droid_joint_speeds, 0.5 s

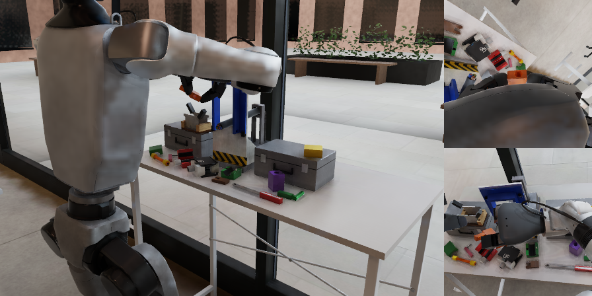R joints -68 -52 64 14 -61 -51 -64, 257 1 231, 3 62 -78, -60 64 48, 25, tips -25 70 128, -25 103 125, -56 47 56. L joints -34 60 -10 -6 58 -52 36, 280 86 282, 54 -52 -66, -33 -85 40, 26, tips 11 62 125, 9 93 130, 44 34 51. Camera -389 -638 381, 72 62 -30, 65 -76 0

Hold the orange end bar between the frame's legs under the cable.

[-0.01, 0.01, -0.01, 0.01, 0.02, -0.01, 0.01, 1.00, 0.000, 0.000, 0.000, 0.000, 0.000, 0.000, 0.000, 0.000, 0.000, -0.52, 0.07, -0.17, -0.30, 0.84, -0.46, 0.66, 0.76, 0.000, 0.000, 0.000, 0.000, 0.000, 0.000, 0.000, 0.000, 0.000]
